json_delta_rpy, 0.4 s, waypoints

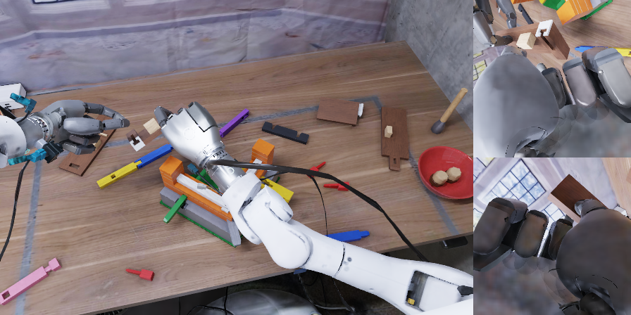R 573 108 275, 85 9 -53, -48 -30 -83, 8, tips -27 -149 243, -27 -165 246, -8 -135 151, 11 -139 143, 32 -146 135. L 566 204 306, 2 -89 -46, 74 32 -59, 26, tips -21 149 240, -20 181 239, 0 141 147, 18 144 139, 35 150 128. Camera 48 86 883, 55 -12 -83, -21 -98 0

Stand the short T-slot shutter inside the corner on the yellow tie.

{"right": {"position": {"x": 3.0, "y": -17.4, "z": 13.2}, "rotation": {"roll": -3.1, "pitch": 6.9, "yaw": 0.6}, "grip": 0.00, "thumb": {"thumb_x": -0.4, "thumb_y": 0.7, "thumb_z": 0.4}, "index": {"index_x": -0.2, "index_y": -0.7, "index_z": 0.3}, "middle": {"middle_x": 0.0, "middle_y": -0.1, "middle_z": -0.1}}, "left": {"position": {"x": -0.5, "y": -0.2, "z": -0.8}, "rotation": {"roll": 0.1, "pitch": 0.1, "yaw": 0.0}, "grip": 0.30, "thumb": {"thumb_x": 0.1, "thumb_y": 0.2, "thumb_z": -0.1}, "index": {"index_x": 0.1, "index_y": -0.3, "index_z": -0.1}, "ring": {"ring_x": 0.0, "ring_y": 0.1, "ring_z": -0.1}}}
